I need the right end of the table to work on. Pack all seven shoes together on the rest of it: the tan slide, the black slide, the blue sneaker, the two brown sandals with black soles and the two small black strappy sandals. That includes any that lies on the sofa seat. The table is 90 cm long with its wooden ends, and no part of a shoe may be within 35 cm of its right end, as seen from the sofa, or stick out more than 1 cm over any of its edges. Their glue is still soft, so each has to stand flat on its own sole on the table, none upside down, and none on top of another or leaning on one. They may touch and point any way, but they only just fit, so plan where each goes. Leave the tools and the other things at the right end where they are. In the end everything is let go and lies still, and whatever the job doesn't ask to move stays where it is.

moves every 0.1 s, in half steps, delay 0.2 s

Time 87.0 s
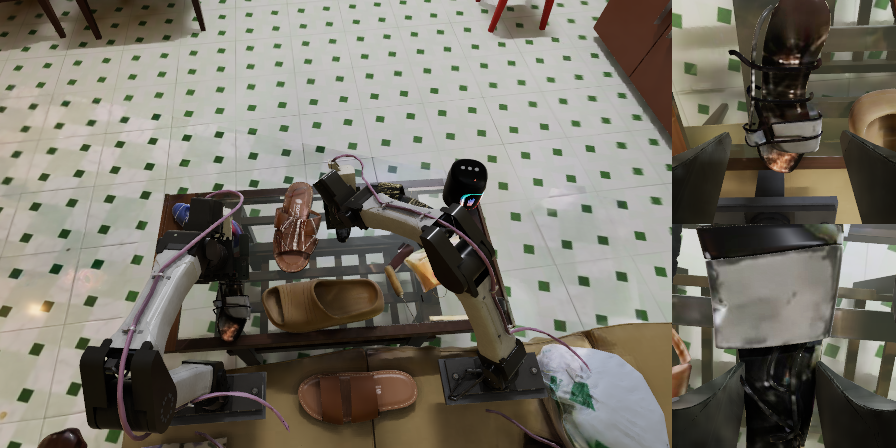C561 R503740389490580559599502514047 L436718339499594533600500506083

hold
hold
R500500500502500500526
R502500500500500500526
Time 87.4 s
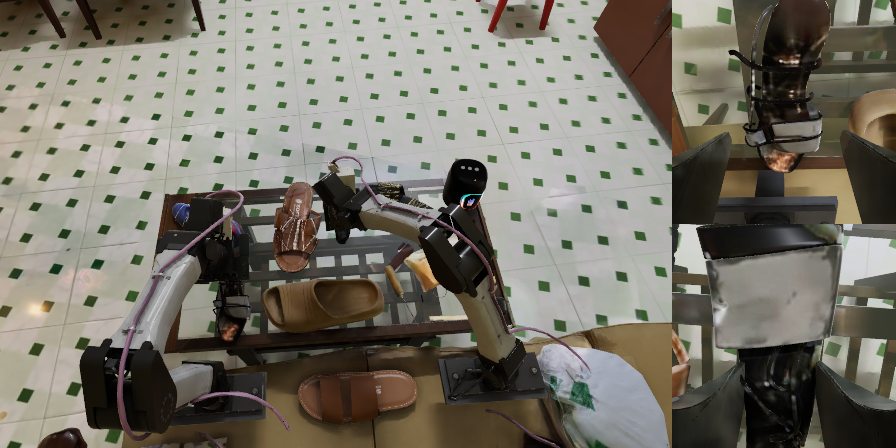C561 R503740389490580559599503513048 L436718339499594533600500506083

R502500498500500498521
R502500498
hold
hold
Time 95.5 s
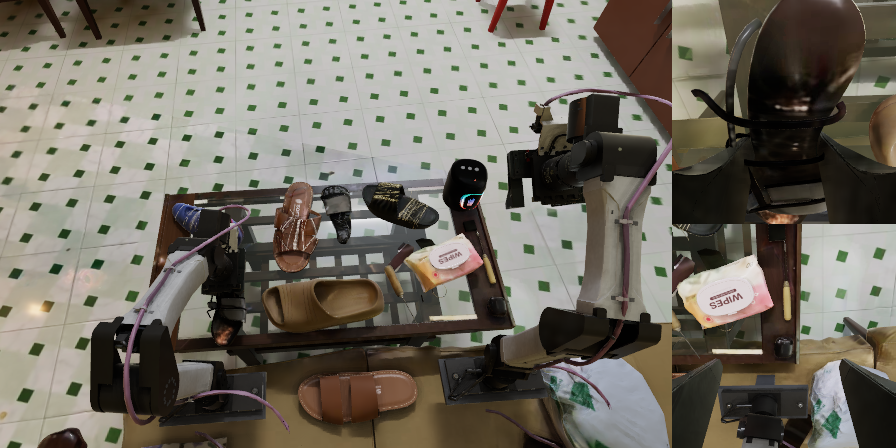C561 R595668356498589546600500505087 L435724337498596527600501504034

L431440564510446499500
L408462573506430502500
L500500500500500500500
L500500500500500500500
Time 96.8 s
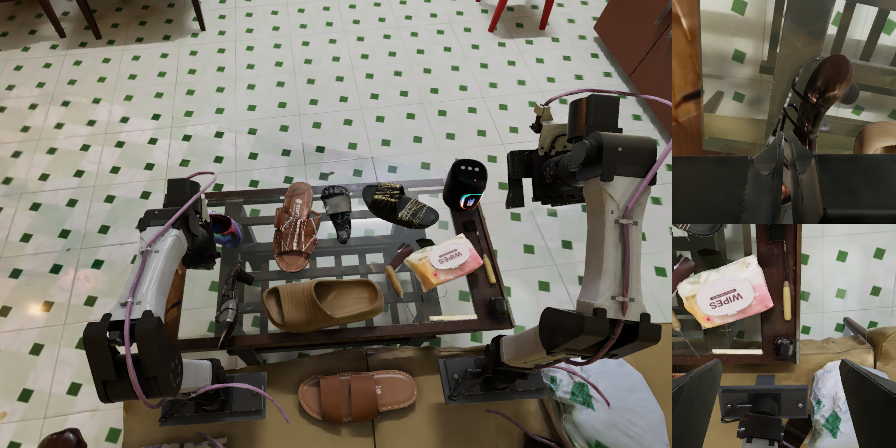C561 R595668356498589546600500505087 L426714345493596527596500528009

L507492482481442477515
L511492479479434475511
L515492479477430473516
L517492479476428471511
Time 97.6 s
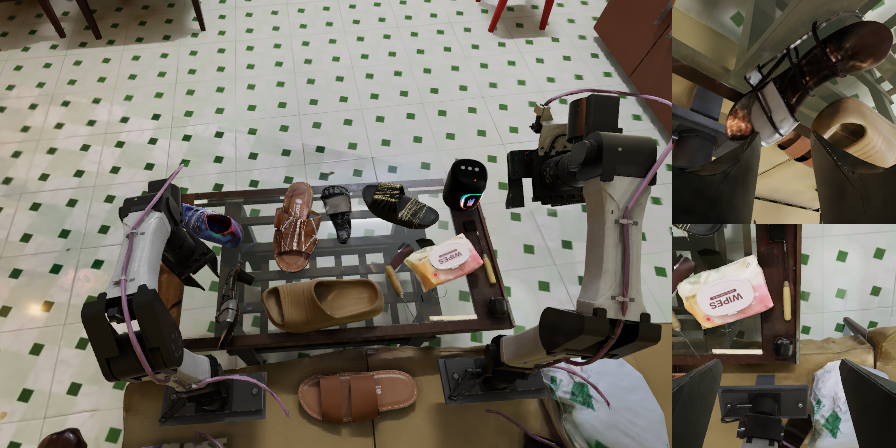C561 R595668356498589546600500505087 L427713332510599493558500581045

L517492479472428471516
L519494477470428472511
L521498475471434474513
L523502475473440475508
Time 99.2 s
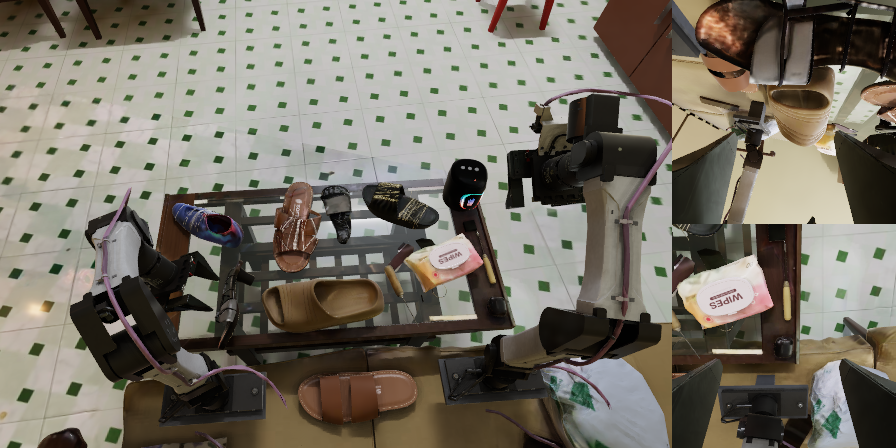C561 R595668356498589546600500505087 L431712324541590483500518598073

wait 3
L510520493502500500500
L517538487504500500500
L525554489506500500500
L530554492508500502500
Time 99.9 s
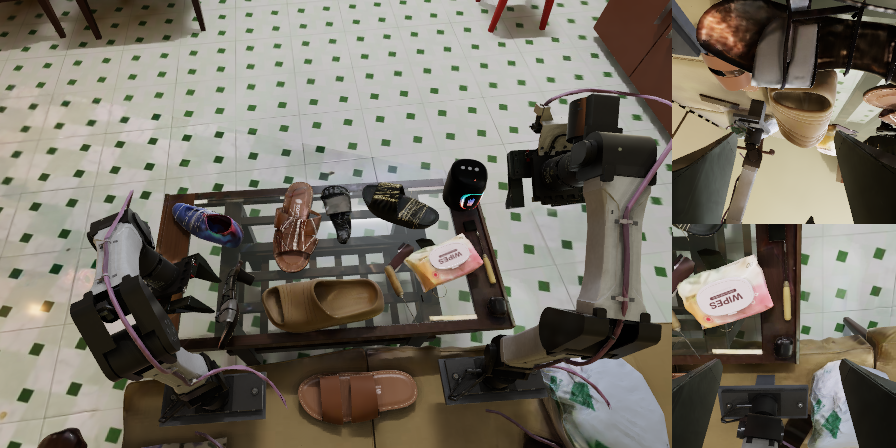C561 R595668356498589546600500505087 L432716323543589482500520598073

L530544498508502504500
L526534503506502502500
L514516507508500504500
L508502508506500502500
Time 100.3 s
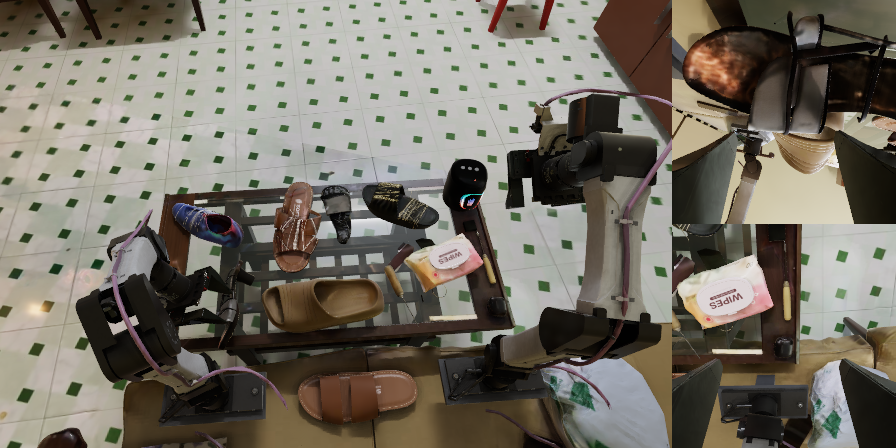C561 R595668356498589546600500505087 L436725321543589483500519598073

L504496508506502502500
L503494510508502504500
L502496508508502504500
L500496508508502504500
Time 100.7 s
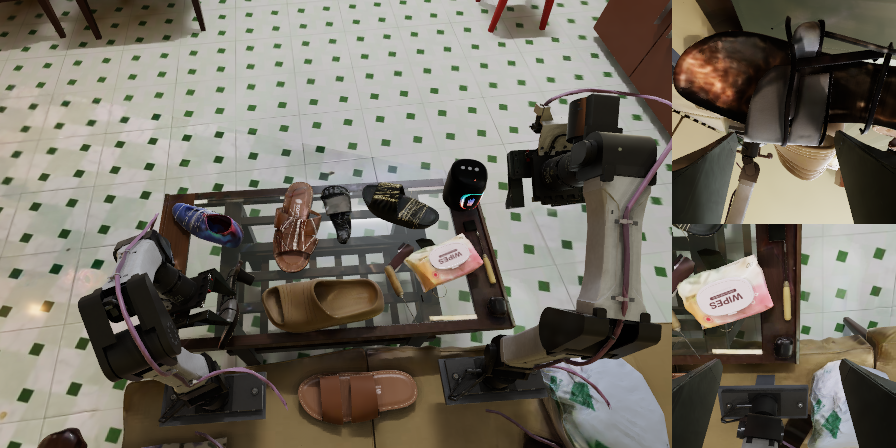C561 R595668356498589546600500505087 L437726321543588483499520598073

L500496506506502502460
L500496504504502502460
L500498504504502502460
L498498504504500502460
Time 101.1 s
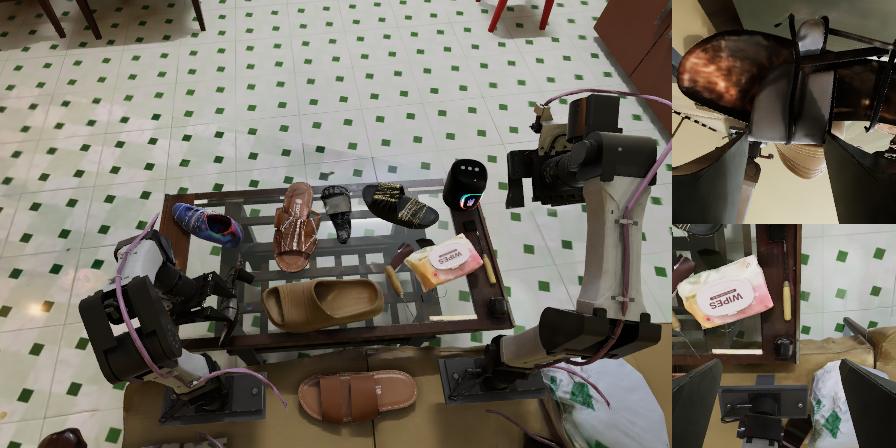C561 R595668356498589546600500505087 L438726321543589484500518598053

L498498502502500502460
L498500502500500500460
hold
hold
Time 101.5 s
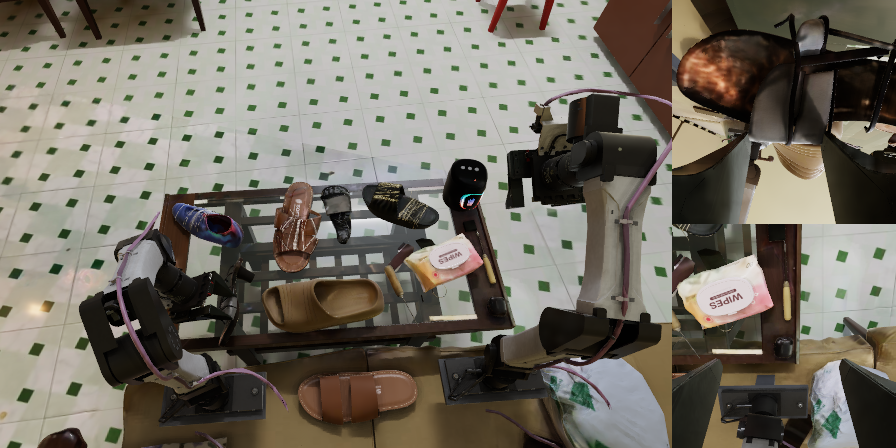C561 R595668356498589546600500505087 L437726322542590485500516599052

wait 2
L500480502
L500460502
L496438508504504502490
L489428519510506503490
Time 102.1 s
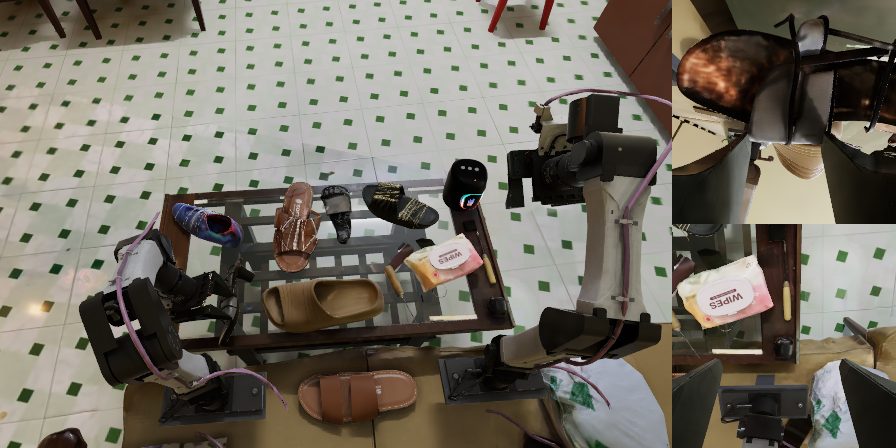C561 R595668356498589546600500505087 L438723321543589483500519598052

L477442525520518507490
L469464524526528509490
L455480524535544510490
L445488525541554512490
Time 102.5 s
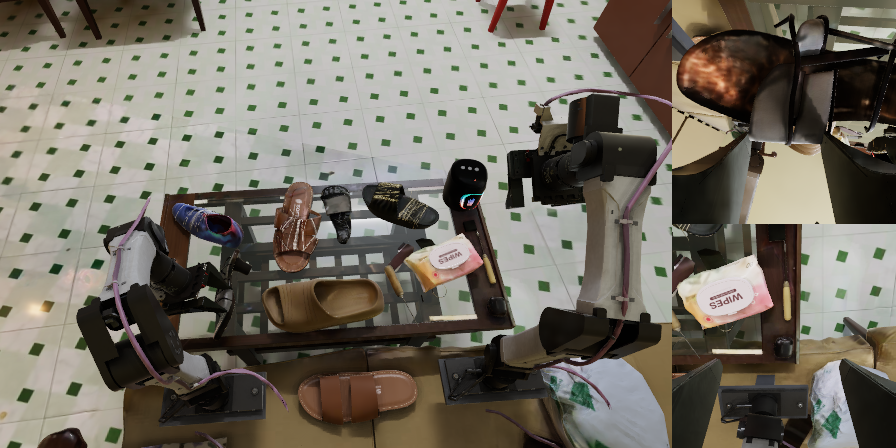C561 R595668356498589546600500505087 L436716324540590487505512599052

L435494529545562514490
L433498528545568514490
L435500526543570514490
L433500528543572514490
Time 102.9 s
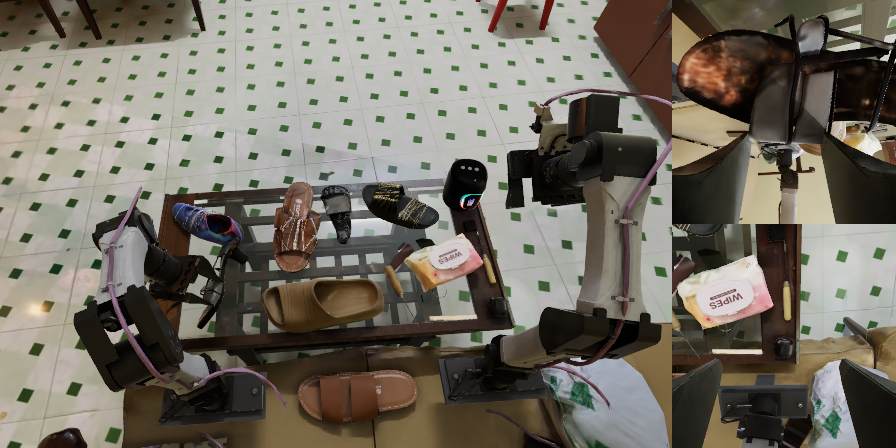C561 R595668356498589546600500505087 L428714328533594497531492595052

L435502529545572514490
L436502533545572516490
L440504535545572514490
L442502539545572512490
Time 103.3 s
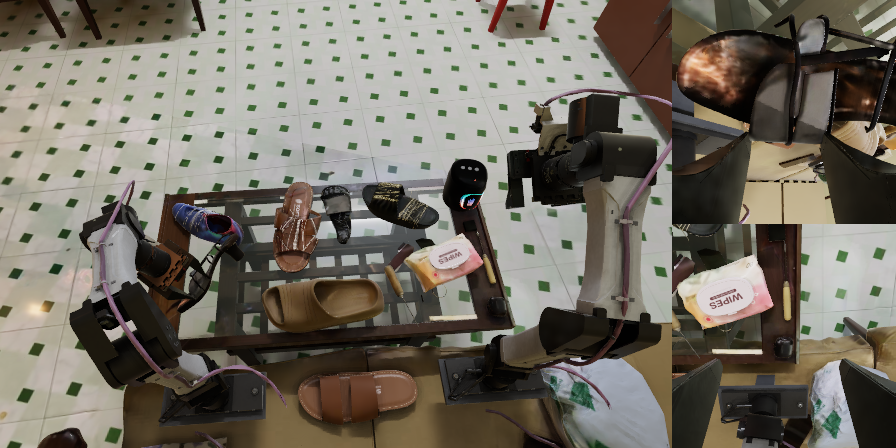C561 R595668356498589546600500505087 L419716333527596510560475576052

L446504543547572512490
L448506547549574511490
L451506551549574511490
L453506553549574509490
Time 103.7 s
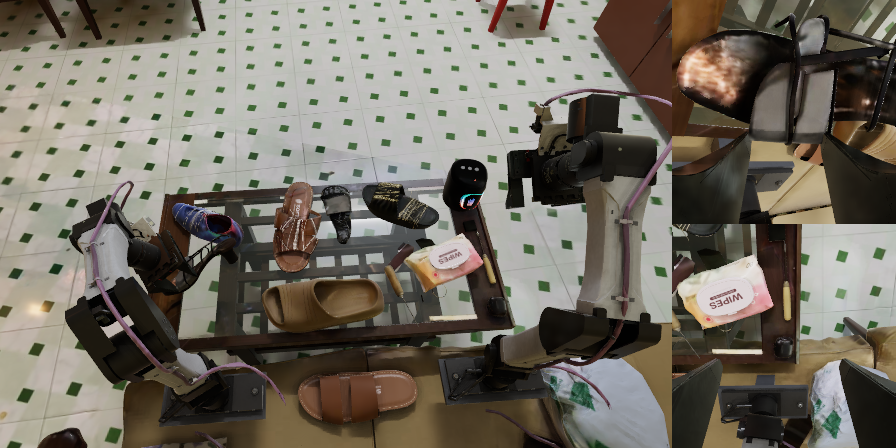C561 R595668356498589546600500505087 L410718338526594523583467545052

L455508554549572509490
L455508558551572511490
L457510560553572511490
L457508560553572511490
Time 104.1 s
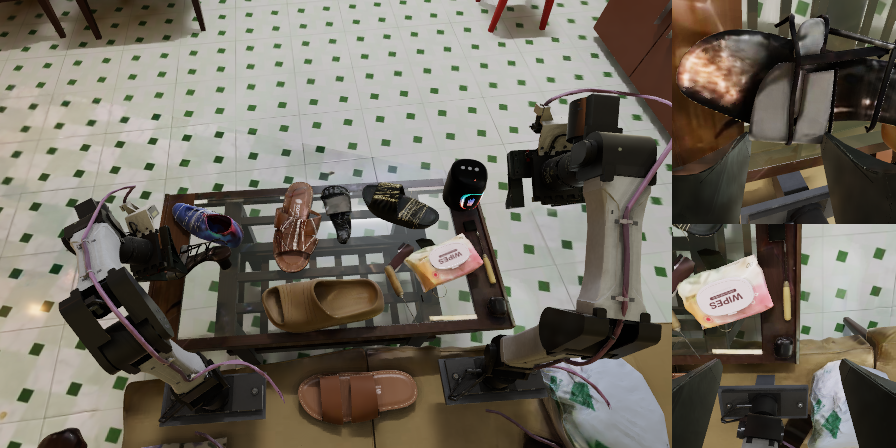C561 R595668356498589546600500505087 L402721346531589535594466502052

L461506558551568509490
L463504556551564509490
L471500550542552508490
L476498543536542506490
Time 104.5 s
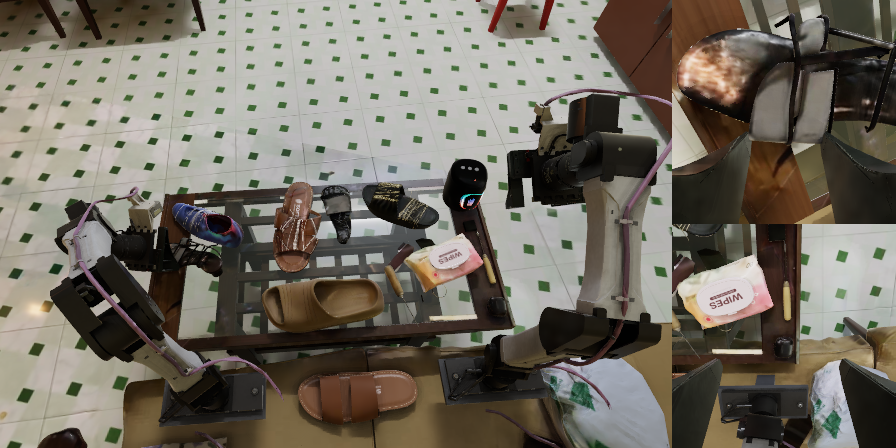C561 R595668356498589546600500505087 L397724352539582541590473467052

L484494533526528503490
L489492525520516499490
L493490518514508497490
L495490516510504497490
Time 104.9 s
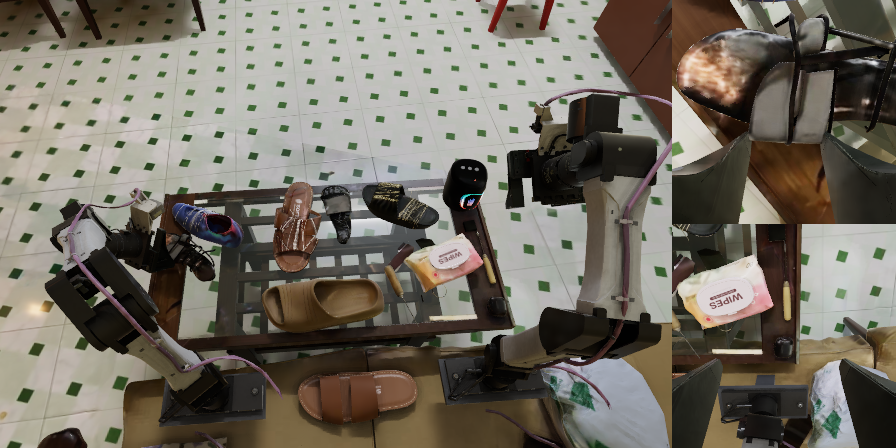C561 R595668356498589546600500505087 L395725355543579543586480453052

L497490516508504498490
L495492514508502496490
L497494512506502496490
L500498504
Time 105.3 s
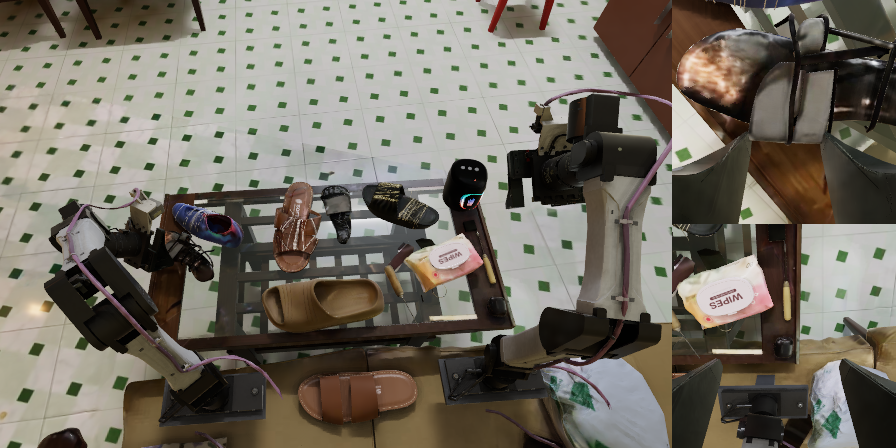C561 R595668356498589546600500505087 L394724356544578545585481450052

hold
hold
hold
hold
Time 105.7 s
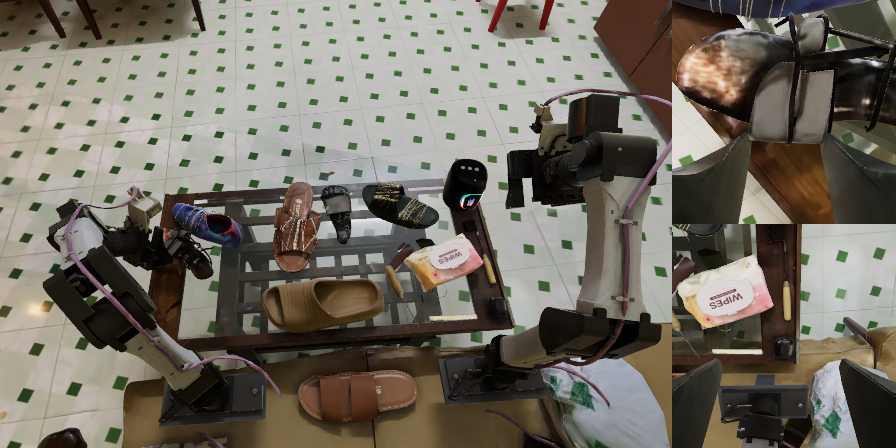C561 R595668356498589546600500505087 L394724357545576546584481450052

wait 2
L508514500496500502490
L514528501494502502490
L516550497492502500490
L518570493490502499490
L521572487488500497490
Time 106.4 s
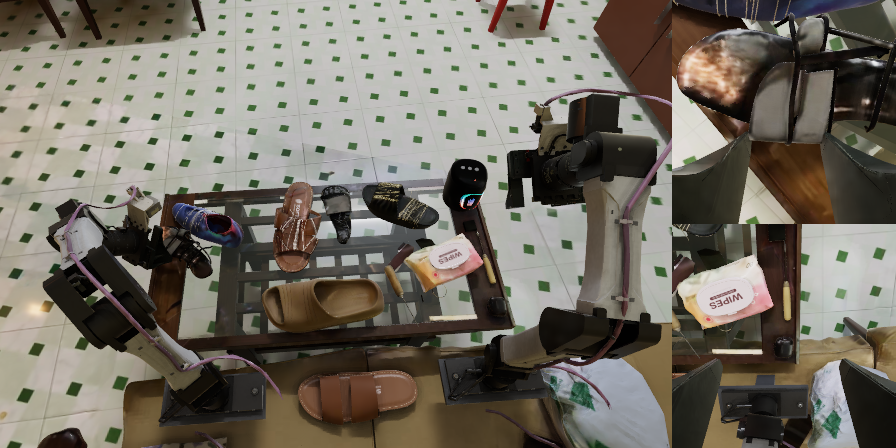C561 R595668356498589546600500505087 L393726359544576548584484449052

L519560485488500497490
L517538487490500499490
L517526487492500498490
L517522485492500498490
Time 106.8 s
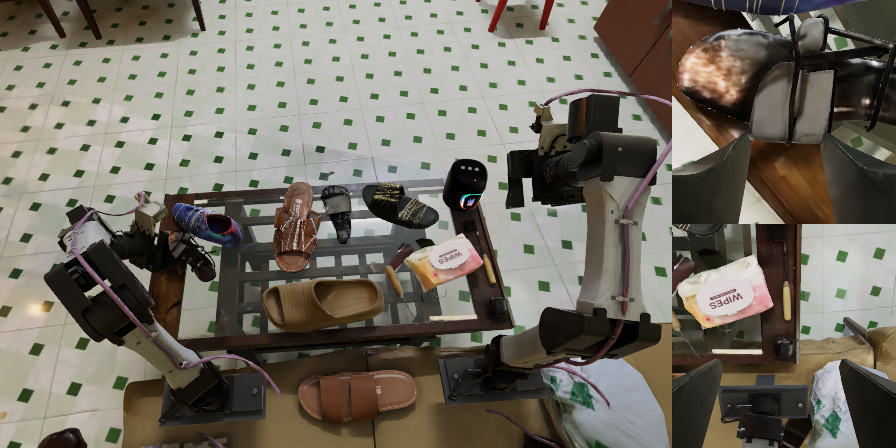C561 R595668356498589546600500505087 L394732359544577546584483449052

L517522485492500496490
L517520485492500498490
L517520485492500498490
L513516489492500498490
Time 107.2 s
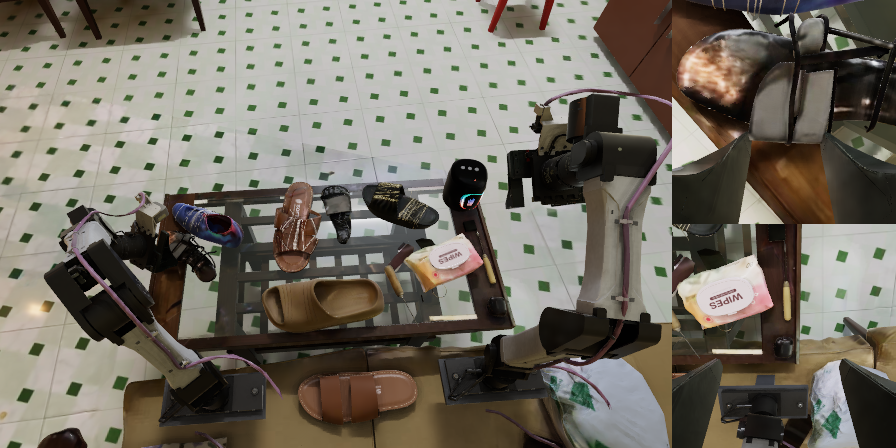C561 R595668356498589546600500505087 L394733359544577546584482449052

L508508494
L502504498
L502504498
hold
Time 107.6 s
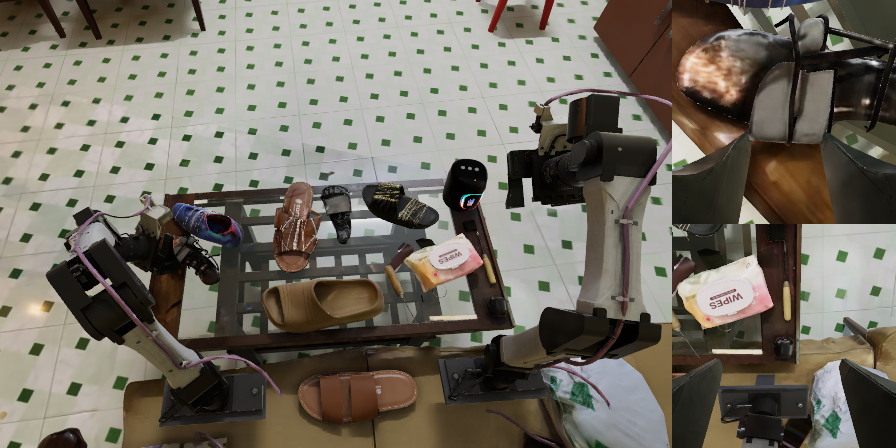C561 R595668356498589546600500505087 L396735358545578544584480450052

hold
L502502498500500500522
L500500500500500500522
L500500500500500500519
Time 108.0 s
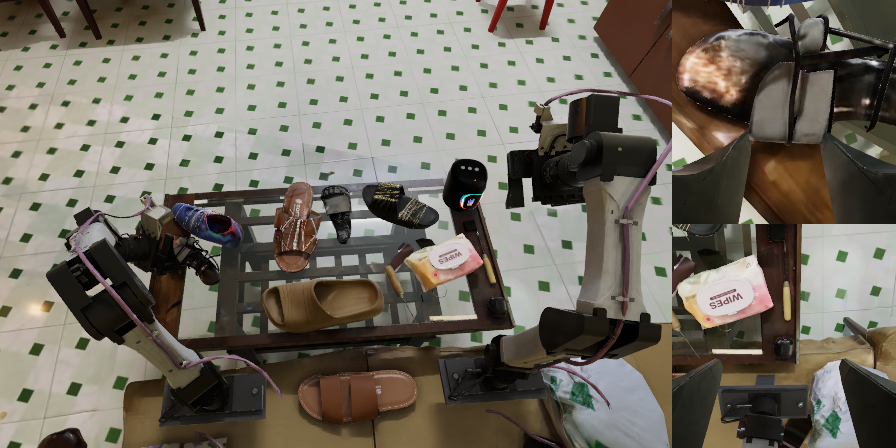C561 R595668356498589546600500505087 L396735358545578544584480450054

hold
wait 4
L489482491
L481464479
L462438470
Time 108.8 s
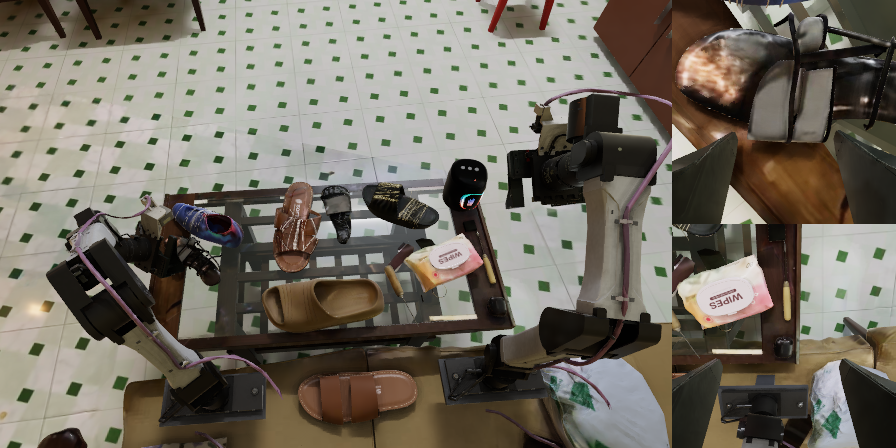C561 R595668356498589546600500505087 L396735357545578543584479450073

L440412471508500508500
L451408481513506513500
L471412490515512519500
L520424495513522523500
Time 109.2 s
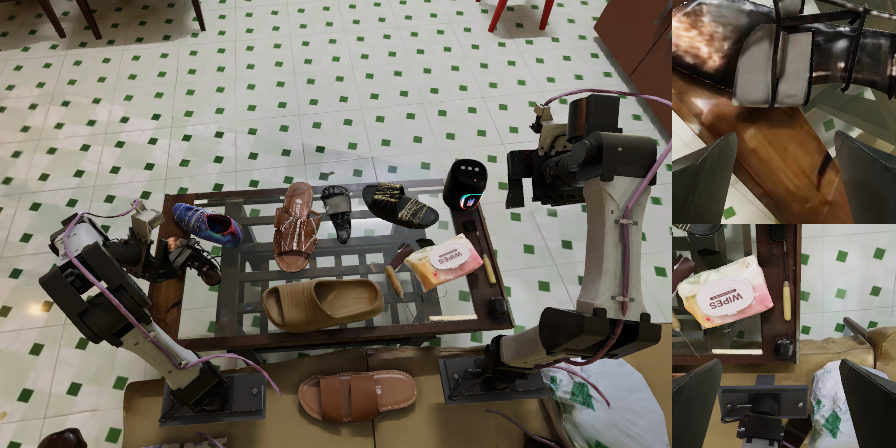C561 R595668356498589546600500505087 L393728350549578539583471453073

L556434499507528528500
L602438495502536532500
L633448481494540530500
L641454474488538531500
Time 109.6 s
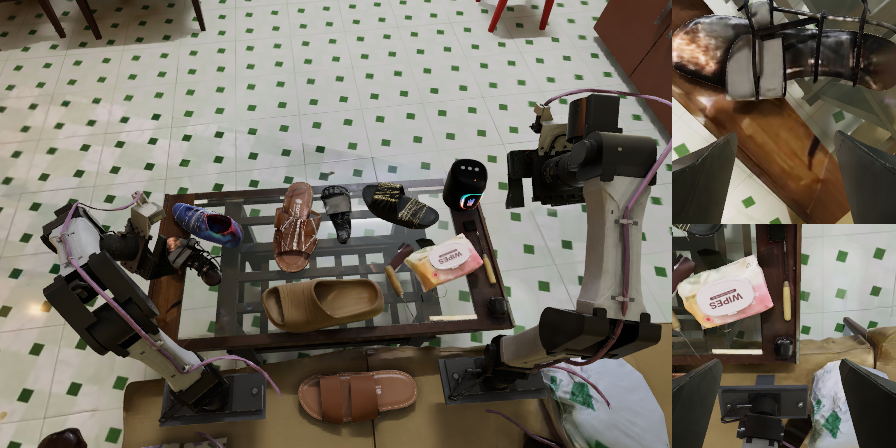C561 R595668356498589546600500505087 L402718350547581535577482439073

L639458473486536533500
L637466473486532533500
L633472473486530535500
L631480473486528535500
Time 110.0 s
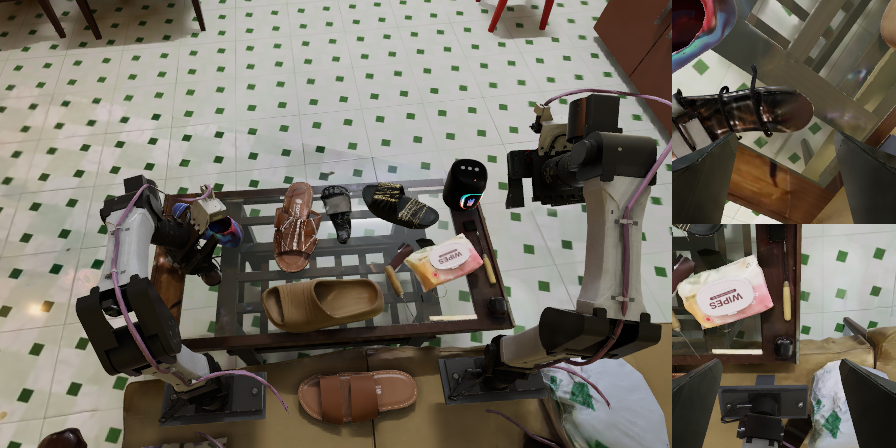C561 R595668356498589546600500505087 L431712348542589517557488419073

L629480481490528537500
L628480495496526534500
L630490501496526534500
L630500501494526534486
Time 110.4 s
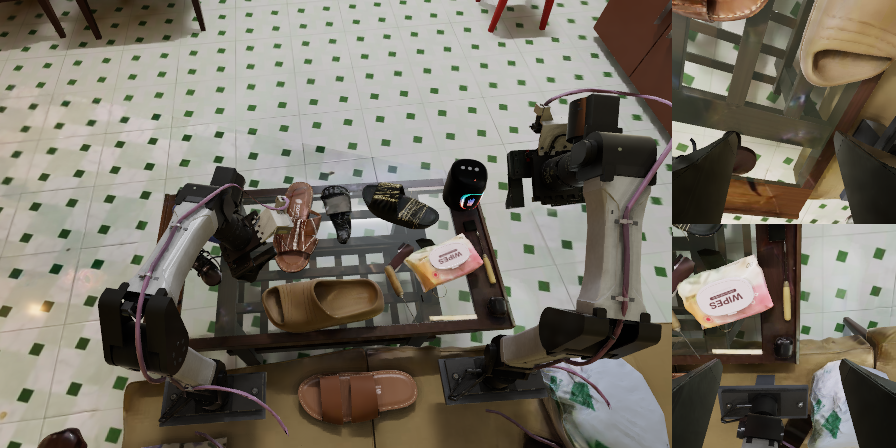C561 R595668356498589546600500505087 L458710342530595498536487408073

L634502503496528534486
L625502507498526530480
L617502510501526526488
L585498513503518518488
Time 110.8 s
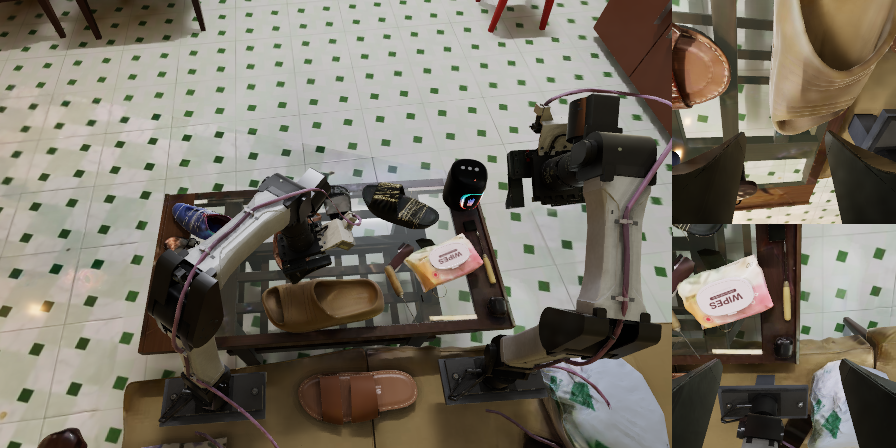C561 R595668356498589546600500505087 L483713339511598485517483403054

L561496517507514514494
L527490519508506508500
L509490520510500503500
L499488516508498504500
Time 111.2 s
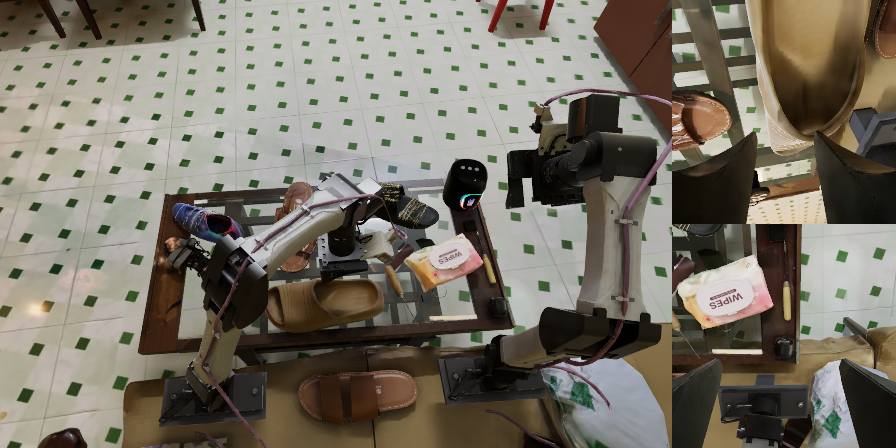C561 R595668356498589546600500505087 L496714338501598482507482402043

L497488516508498504500
L499490516508498502500
L499492516506500502500
L499494512
